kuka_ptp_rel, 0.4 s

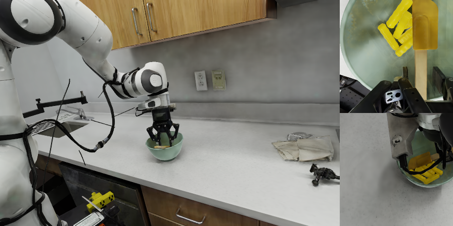R joints -15 10 31 -127 -16 122 157, 475 94 74, -17 -19 -97, 76 -65 0, 40. Camera 118 -556 467, 50 80 -32, 80 -57 -17

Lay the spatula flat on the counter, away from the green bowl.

PTP_REL {A1 0.33, A2 -0.18, A3 -0.34, A4 -0.10, A5 0.15, A6 0.01, A7 -0.10}
GRIP(40.3)
